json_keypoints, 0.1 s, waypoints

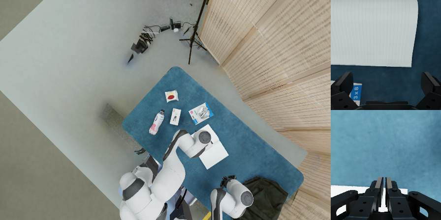R 487 -93 153, -1 0 -100, -100 5 1, 5. L 514 253 149, 0 -8 -100, -100 5 0, 85. Camera 394 453 1385, 5 8 -100, 79 -61 -1
{"right": {"points": [487.8, -93.7, 273.0, 499.4, -93.8, 152.9, 474.4, -92.6, 153.1]}, "left": {"points": [514.3, 262.6, 268.2, 461.7, 255.3, 148.5, 566.5, 250.0, 148.7]}}

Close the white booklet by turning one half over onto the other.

{"right": {"points": [526.3, -58.4, 216.8, 535.5, -59.0, 96.7, 515.5, -57.5, 96.8]}, "left": {"points": [551.8, 259.8, 211.1, 499.4, 254.4, 91.2, 604.4, 250.8, 91.5]}}
